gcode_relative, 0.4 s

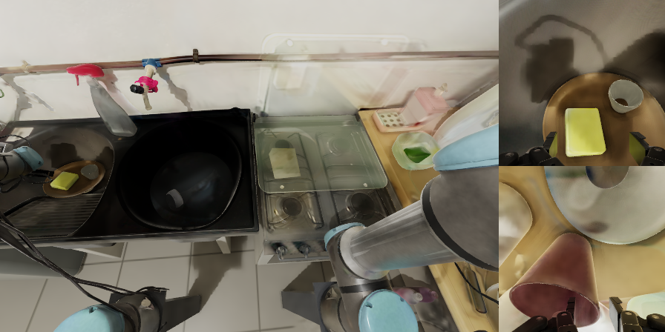R 309 -747 163, 53 -38 -76, 42 89 -15, 40. L 525 805 -35, 38 -9 -92, -22 -98 0, 80. Camera 77 -2 745, 50 -5 -86, -5 -100 3

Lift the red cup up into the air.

T1 G91 G1 X0.2 Y0.4 Z-0.4 A0.0 B0.0 C0.0 S0.1
T2 G91 G1 X-42.8 Y-68.2 Z78.0 A-0.8 B-2.5 C-13.5 S79.8
